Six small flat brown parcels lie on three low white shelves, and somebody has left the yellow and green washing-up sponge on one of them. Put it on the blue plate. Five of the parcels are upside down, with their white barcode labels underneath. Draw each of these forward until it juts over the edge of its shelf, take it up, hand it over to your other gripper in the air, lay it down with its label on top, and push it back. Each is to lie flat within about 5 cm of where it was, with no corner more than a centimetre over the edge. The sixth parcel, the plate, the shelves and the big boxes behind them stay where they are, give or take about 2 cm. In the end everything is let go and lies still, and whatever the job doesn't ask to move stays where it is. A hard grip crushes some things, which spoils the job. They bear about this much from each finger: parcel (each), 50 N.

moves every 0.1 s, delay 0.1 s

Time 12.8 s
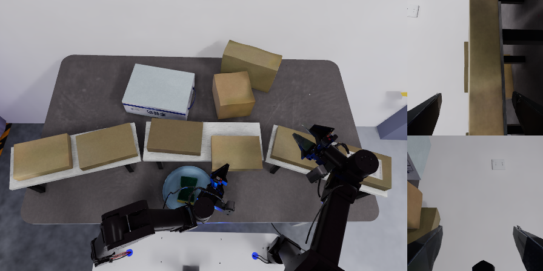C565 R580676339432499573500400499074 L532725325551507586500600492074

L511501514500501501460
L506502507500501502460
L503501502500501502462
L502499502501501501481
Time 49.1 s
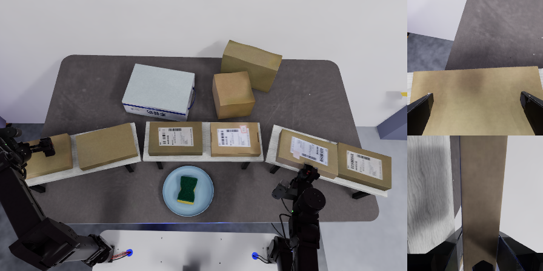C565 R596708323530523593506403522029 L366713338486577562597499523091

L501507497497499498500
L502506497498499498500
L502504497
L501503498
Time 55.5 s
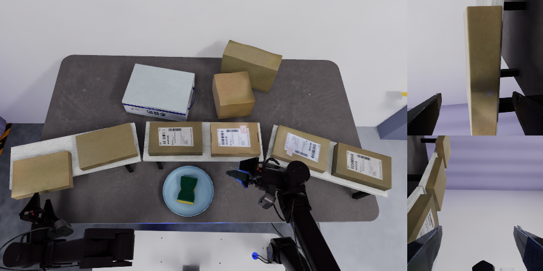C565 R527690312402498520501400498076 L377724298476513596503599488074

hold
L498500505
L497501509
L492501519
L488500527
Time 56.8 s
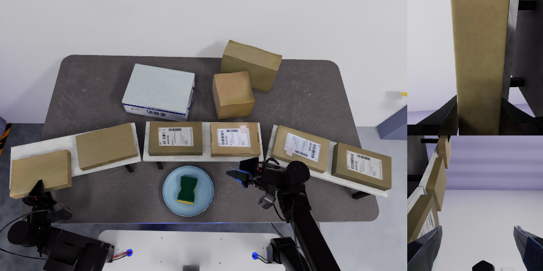C565 R527690312402498520501400499076 L374725311477513596505599487032

L508457512501507502490
L518454520500513500490
L536458530501521500490
L549466537501526500490
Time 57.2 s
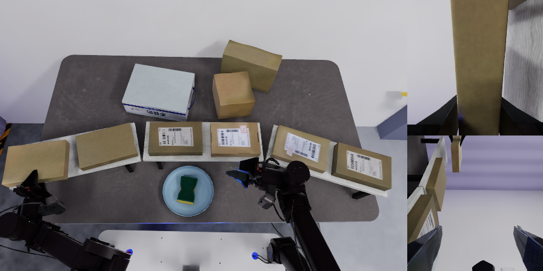C565 R527690312402498520501400499076 L378709316488512599502599488032

L559474537501529499490
L563477534502529500490
L567481528502529500490
L569483523503529500490
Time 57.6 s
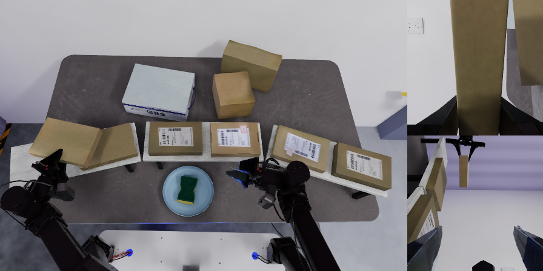C565 R527690312402498520501400499076 L402700330527511596499599489032

L571484517503529500490
L572485512504528501490
L573485504504528501490
L573487499504528500490
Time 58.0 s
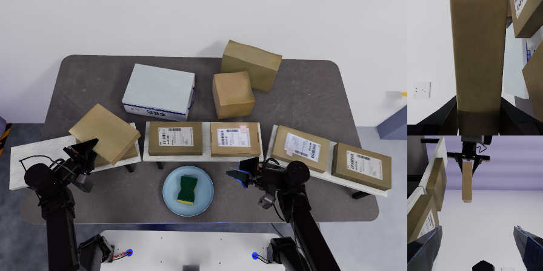C565 R527690312402498520501400499076 L430696335562509578497600491032

L573488491504528499490
L572489486504528499490
L570488479504527499490
L568489474504527499490
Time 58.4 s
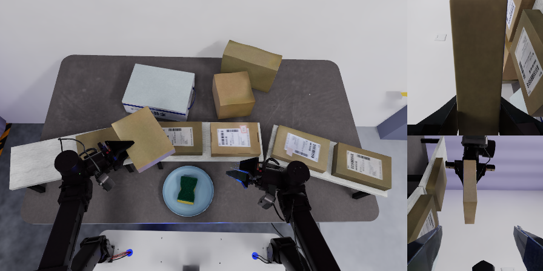C565 R527690312402498520501400499076 L459693331587506549496600494032

L565490468504527498490
L563491463504526498490
L552491463503523498490
L542491467503519498490
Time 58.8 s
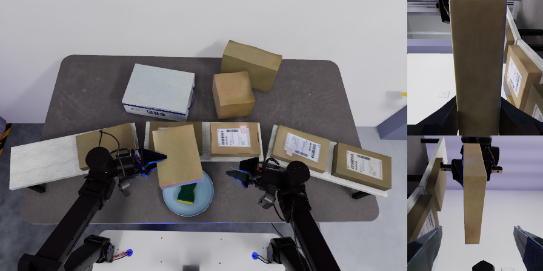C565 R527690312402498520501400499076 L484692317599504514497600497032

L525493481503511498490
L511494492503505499490
L503494499
L502495500
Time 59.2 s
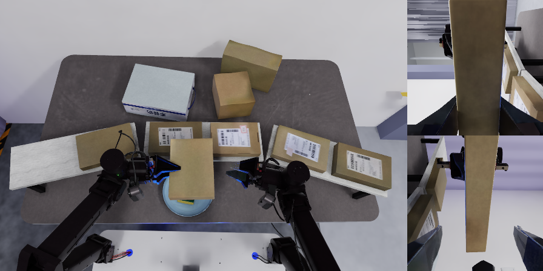C565 R527690312402498520501400499076 L493691310600503500497600498032

L501496501
L501496501
L501496501
L501497501
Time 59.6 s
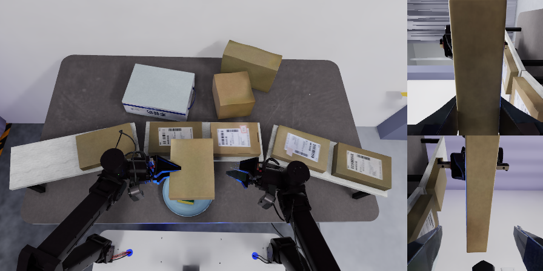C565 R527690312402498520501400499076 L493691310600503500497600498032

L501497501
hold
hold
hold
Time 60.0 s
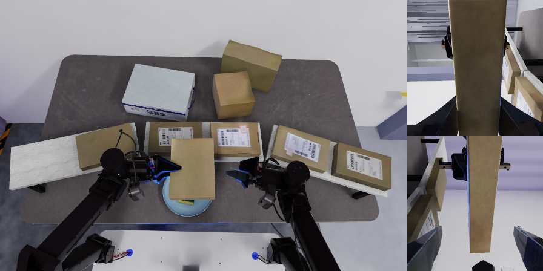C565 R527690312402498520501400499076 L493690310600502500498600500032

hold
R495499500500499500500
R489499500500497499500
R478498501500493499500
R470498502500490498500
R468498502501490498500
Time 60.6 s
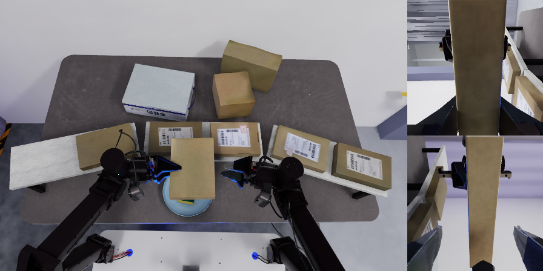C565 R521690311401499512501400500076 L493690310600502500498600500032

R468498502501490498500
R477499501501493498460
R486500501501496499460
R494500501501499500461
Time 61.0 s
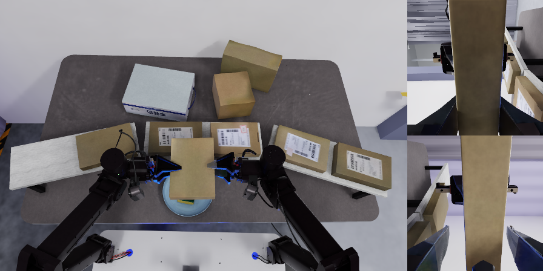C565 R510690312400502500498400500051 L493690310600502500498600500032

R498499501501500500480
R499501500500500499489
R499501500500500499490
R498501500500500500491 L499500500500500499540
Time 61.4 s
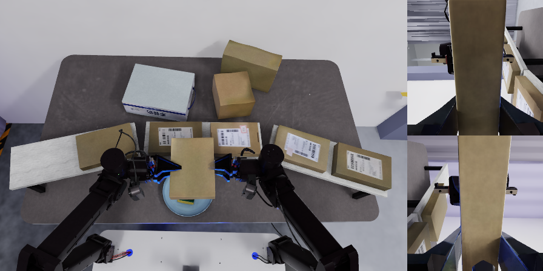C565 R510689312400502499498400499032 L493690310600502500498600500032

R498501500500500500491 L498500500500499500540
L485502500498496500531
R500498501 L472505501497492501511
R500498500491500500490 L464506501497490501500
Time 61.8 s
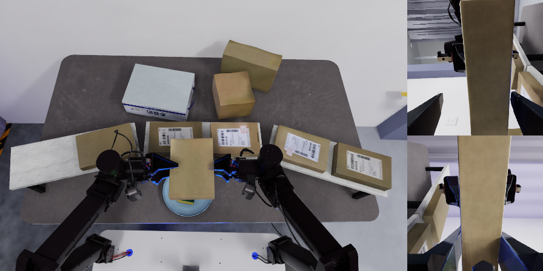C565 R509690312400502499498400500032 L490688310600501504499600503072

R500498500481501500490 L462506500496490501500
R500499500460501500490 L475507499496494501500
R500500500445502499490 L488506499496497500500
R500500500435502499490 L496507500496499500500
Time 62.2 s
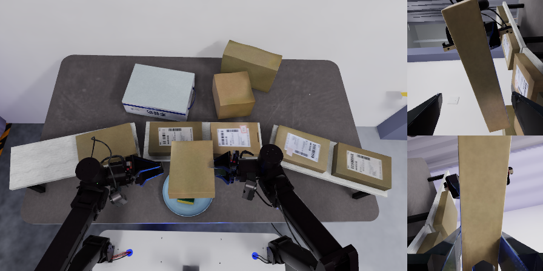C565 R509690312400502500498405532031 L478688310599501516498600503073

R500500500432502499490 L498505500497500500500
R500500499431502500490 L499504500
R500500499430502500490 L499504500497500500500
R500499499430502500490 L499504500497500500500
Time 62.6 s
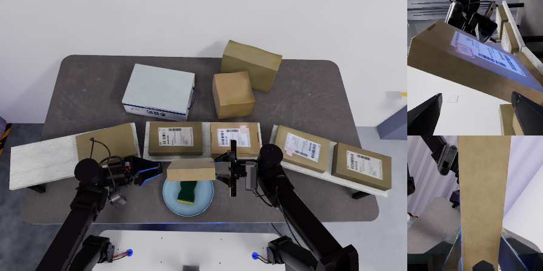C565 R509691311400503500499462592031 L477689310599501516499600502073

R500499499431502500490 L499504500497500500500
R500499499432502500490 L500503499
R500499499432502500490 L500503500
R500498499432502500490
